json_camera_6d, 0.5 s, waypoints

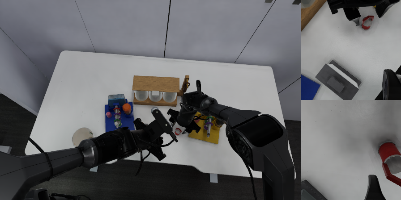R 128 121 810, -9 55 83, 82 52 -25, 47. L 26 125 634, 41 11 90, 57 75 -35, 13. Camera 858, 0 -42 -91
{"right": {"position": [0.128, 0.121, 0.810], "rotation": [0.571, -0.652, 0.499, 0.816, 0.519, -0.255], "gripper": 0.047}, "left": {"position": [0.026, 0.125, 0.634], "rotation": [0.714, -0.655, -0.248, 0.565, 0.748, -0.348], "gripper": 0.013}}

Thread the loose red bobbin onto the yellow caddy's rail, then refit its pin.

{"right": {"position": [0.127, 0.137, 0.834], "rotation": [0.580, -0.647, 0.494, 0.809, 0.527, -0.259], "gripper": 0.048}, "left": {"position": [0.026, 0.125, 0.634], "rotation": [0.714, -0.655, -0.248, 0.565, 0.748, -0.348], "gripper": 0.006}}
